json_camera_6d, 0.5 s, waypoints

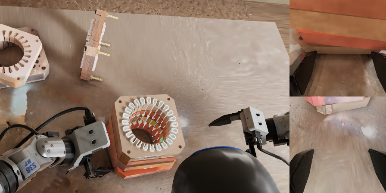R 166 99 783, -95 22 23, -9 -88 47, 72. L -85 117 723, 60 12 79, 32 87 -38, 73. Camera 706, 26 -46 -85
{"right": {"position": [0.166, 0.099, 0.783], "rotation": [-0.307, -0.427, -0.851, -0.091, -0.877, 0.473], "gripper": 0.072}, "left": {"position": [-0.085, 0.117, 0.723], "rotation": [0.727, -0.485, -0.486, 0.324, 0.867, -0.379], "gripper": 0.073}}

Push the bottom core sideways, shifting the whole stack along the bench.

{"right": {"position": [0.165, 0.099, 0.783], "rotation": [-0.307, -0.419, -0.854, -0.090, -0.881, 0.465], "gripper": 0.073}, "left": {"position": [-0.050, 0.107, 0.721], "rotation": [0.694, -0.439, -0.571, 0.245, 0.889, -0.386], "gripper": 0.073}}
